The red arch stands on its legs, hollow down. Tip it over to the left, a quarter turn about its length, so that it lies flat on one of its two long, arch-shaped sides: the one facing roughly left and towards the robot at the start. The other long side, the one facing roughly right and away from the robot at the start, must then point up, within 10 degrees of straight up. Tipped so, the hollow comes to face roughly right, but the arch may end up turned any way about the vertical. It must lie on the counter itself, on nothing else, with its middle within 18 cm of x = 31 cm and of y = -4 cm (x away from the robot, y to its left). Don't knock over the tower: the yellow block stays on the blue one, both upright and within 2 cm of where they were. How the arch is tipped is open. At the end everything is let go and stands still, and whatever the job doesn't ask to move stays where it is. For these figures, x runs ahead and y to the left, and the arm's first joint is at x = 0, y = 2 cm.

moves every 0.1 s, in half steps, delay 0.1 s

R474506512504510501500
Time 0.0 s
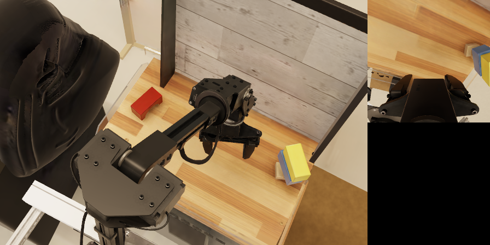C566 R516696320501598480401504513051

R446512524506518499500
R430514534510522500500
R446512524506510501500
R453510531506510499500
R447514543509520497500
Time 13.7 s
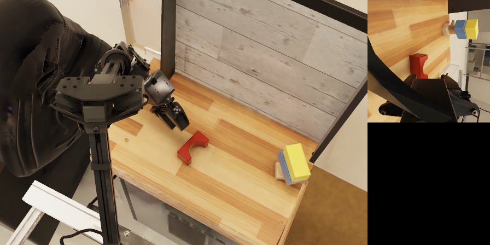C566 R496706337560557444459582539038

R498496500
hold
hold
hold
hold
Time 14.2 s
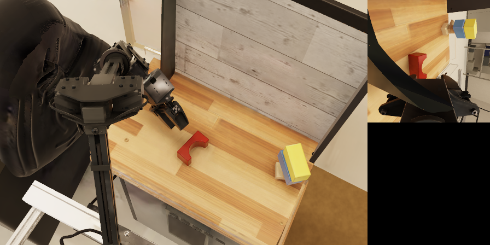C566 R496705337560557444459582539038

hold
hold
hold
hold
hold
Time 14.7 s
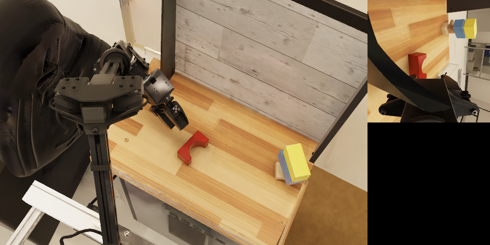C566 R496705337560557444459582539038

hold
hold
hold
hold
hold
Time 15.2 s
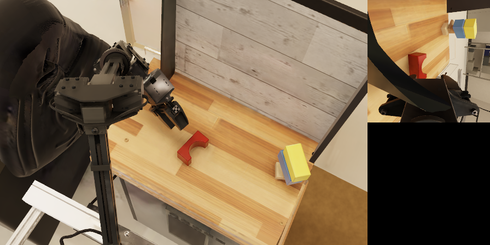C566 R496705337560557444459582539038

done
